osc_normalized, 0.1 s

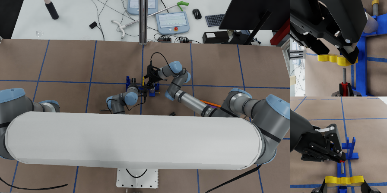R 568 -27 98, 2 65 -76, 100 -3 0, 72. L 563 47 83, 70 -1 -71, -71 2 -70, 13. Camera -153 -25 1505, 40 -1 -92, 2 -100 1

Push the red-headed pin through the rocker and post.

[0.000, -0.002, -0.005, 0.000, 0.000, 0.000, 0.27, 0.000, 0.000, 0.000, 0.000, 0.000, 0.000, 1.00]
